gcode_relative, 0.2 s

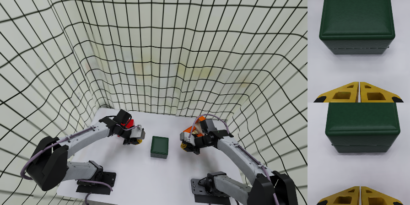R 176 -159 104, 3 70 -71, 100 -6 -1, 0. L 190 91 106, -4 -70 -71, -100 6 0, 0. Camera -110 7 793, 66 3 -75, 6 -100 2

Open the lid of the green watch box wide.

T1 G91 G1 X1.3 Y4.5 Z-3.1 A-1.4 B3.8 C1.7 S0.0
T2 G91 G1 X1.4 Y-3.1 Z-0.8 A0.0 B3.9 C3.9 S0.0
